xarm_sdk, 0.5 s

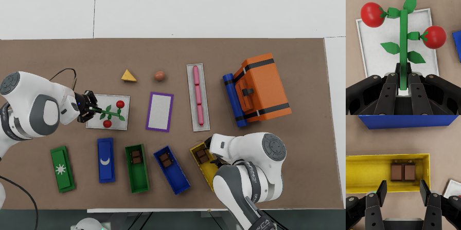R 381 -153 75, -15 31 -94, 90 44 0, 58. L 573 317 76, -7 -28 -96, -98 22 0, 11. Camera 450 -11 870, 12 1 -99, -1 -100 -1
right.set_servo_cartesian([381.5, -153.2, 75.2, 179.8, -20.2, 116.4])
right.set_gripper_position(559)
left.set_servo_cartesian([572.5, 316.7, 76.3, 179.8, -16.4, -102.7])
left.set_gripper_position(110)

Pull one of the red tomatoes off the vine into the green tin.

right.set_servo_cartesian([396.6, -121.8, 100.6, 180.1, -20.8, 117.4])
right.set_gripper_position(564)
left.set_servo_cartesian([543.3, 270.3, 110.3, 180.1, -14.6, -120.3])
left.set_gripper_position(0)
